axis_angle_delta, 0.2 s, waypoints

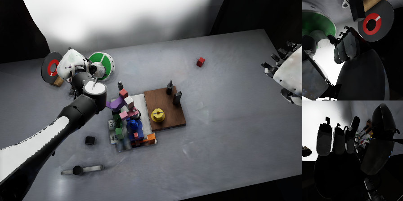R 421 -340 219, 19 19 -96, -82 -51 -26, 34, tips 43 104 69, 46 44 74, 27 74 4, 40 74 -9, 51 73 -27. L 655 147 65, 69 -61 -38, 68 73 6, 27, tips 35 -100 70, 35 -46 71, 12 -75 5, 24 -77 -10, 38 -77 -26. Camera 224 18 640, 42 -7 -90, -16 -99 0

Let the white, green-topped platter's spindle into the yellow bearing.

right gripper: 4.0; thumb: 0.0 0.0 0.0; index: 0.0 0.1 0.0
left position: 0.0 -0.2 4.2; rotation: 0.27 0.06 -0.96 2.0; gripper: 0.0; index: 0.0 0.0 0.0
